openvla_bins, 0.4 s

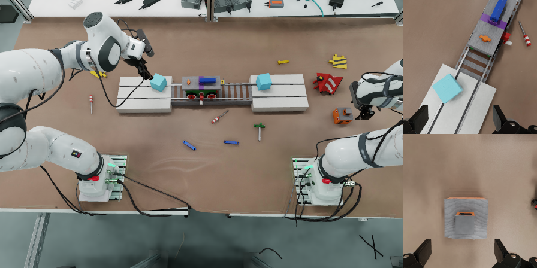R 757 -114 1173, 4 38 93, -1 -93 38, 88. L -238 -283 1071, 30 22 93, 42 84 -34, 88. Camera 1157, -2 -36 -93

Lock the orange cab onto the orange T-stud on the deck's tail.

128 127 128 127 127 128 255 128 128 127 128 128 128 255
